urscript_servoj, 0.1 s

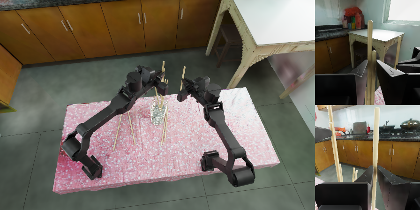R joints 8 65 47 13 -24 2, 373 -188 317, 85 52 -9, 52 -85 -7, 5. L joints -45 97 86 5 1 -2, 385 -75 369, 69 -72 -10, -72 -70 4, 12. Camera -123 -29 989, 47 -2 -88, -6 -100 -1
servoj([0.1371, 1.1420, 0.8173, 0.2311, -0.4133, 0.0277]) # right
rq_move(241) # right
servoj([-0.7823, 1.6947, 1.5048, 0.0899, 0.0240, -0.0347]) # left
rq_move(219) # left

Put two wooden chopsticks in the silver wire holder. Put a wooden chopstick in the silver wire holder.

rq_move(255) # right
servoj([-0.7827, 1.6893, 1.4463, 0.1420, 0.0222, -0.0353]) # left
rq_move(226) # left
